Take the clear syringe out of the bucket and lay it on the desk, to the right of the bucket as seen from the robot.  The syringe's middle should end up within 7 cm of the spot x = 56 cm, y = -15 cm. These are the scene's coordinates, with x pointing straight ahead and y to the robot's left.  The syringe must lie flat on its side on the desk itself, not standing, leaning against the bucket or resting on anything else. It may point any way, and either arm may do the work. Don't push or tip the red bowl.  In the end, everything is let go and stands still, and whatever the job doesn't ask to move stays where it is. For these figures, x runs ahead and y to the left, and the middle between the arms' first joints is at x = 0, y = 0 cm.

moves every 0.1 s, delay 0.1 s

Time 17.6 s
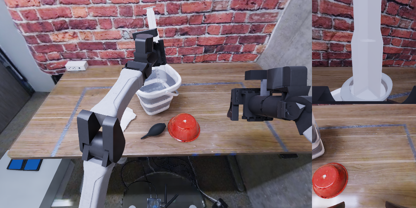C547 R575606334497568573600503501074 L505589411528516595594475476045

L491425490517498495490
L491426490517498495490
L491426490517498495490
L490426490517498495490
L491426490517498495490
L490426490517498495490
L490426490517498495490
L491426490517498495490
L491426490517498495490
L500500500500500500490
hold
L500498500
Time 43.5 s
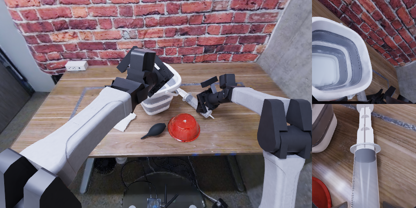C547 R560652384451570552579510560066 L508589367524539589569428513073

R512451486497499500506
R515439480497499499500
R520433475497500499500
R522430474
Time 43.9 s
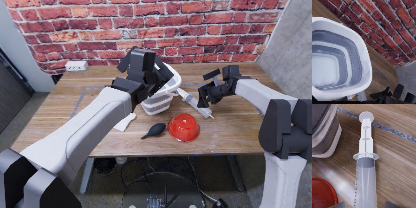C547 R561640384450570551578511562074 L508589367524539589569428513073

R516449477
R509472478496500500500
R504492479494499500500
R502501481494499500500
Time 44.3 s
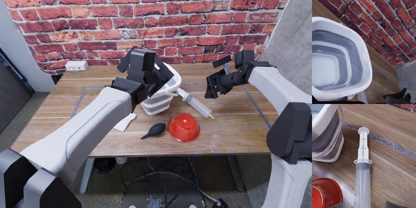C547 R565624383451569554579508561074 L508589367524539589569428513073

R503499485496500500500
R503498488
R503498489
R503498489
R503498489
R503498489
R503498489
R503498489
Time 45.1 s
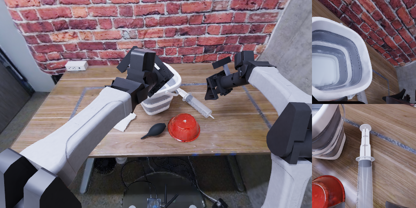C547 R565625380450570551578511561074 L508589367524539589569428513073

R503497491
R503497494
R502498497
R502498497
